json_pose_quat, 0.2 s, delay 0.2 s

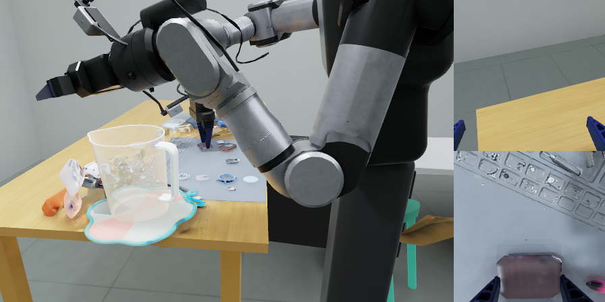R 388 -174 21, 0 0 -100, 53 -85 0, 50. L 534 221 240, 95 -14 -27, -15 -99 -2, 103. Camera 111 752 346, 21 -92 -34, -98 -22 0
{"right": {"position": [0.388, -0.174, 0.021], "rotation": [0.000, -0.961, -0.277, 0.001], "gripper": 0.050}, "left": {"position": [0.534, 0.221, 0.240], "rotation": [0.038, 0.795, -0.066, 0.602], "gripper": 0.103}}

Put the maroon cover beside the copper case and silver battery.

{"right": {"position": [0.389, -0.174, 0.017], "gripper": 0.065}}
